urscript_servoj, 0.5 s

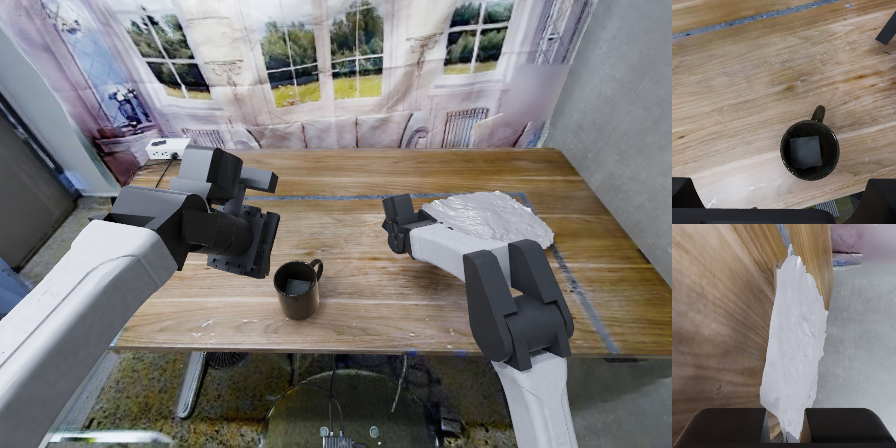R joints 16 139 102 -15 59 -43, 534 -267 70, 54 -74 -40, 25 -32 92, 2. L joints -12 88 86 -54 2 3, 350 170 215, 55 -15 -82, -27 -96 0, 43. Camera 41 21 657, 68 2 -73, 1 -100 -2
servoj([0.2728, 2.4315, 1.7795, -0.2550, 1.0322, -0.7568]) # right
rq_move(250) # right
servoj([-0.2162, 1.5390, 1.5072, -0.9385, 0.0308, 0.0504]) # left
rq_move(105) # left

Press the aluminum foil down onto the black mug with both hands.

servoj([0.3767, 2.0318, 1.4378, -0.0794, 0.8412, -1.0272]) # right
rq_move(255) # right
rq_move(91) # left
